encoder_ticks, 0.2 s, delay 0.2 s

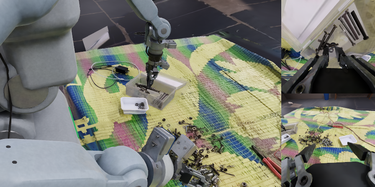R joints -121 49 42 115 33 -2 -7, 295 -318 234, 77 24 -59, 29 -96 -2, 101. L joints -11 -62 109 -55 -136 42 -13, 452 301 60, -14 4 -99, -12 -99 -3, 19. Camera -22 -692 809, 32 74 -59, 92 -40 0
667,2603,2528,3357,2418,2021,1963,101,1921,1345,3291,1418,502,2529,1900,19

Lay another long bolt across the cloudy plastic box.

667,2603,2528,3357,2418,2021,1963,101,1882,1325,3423,1414,706,2510,2124,20
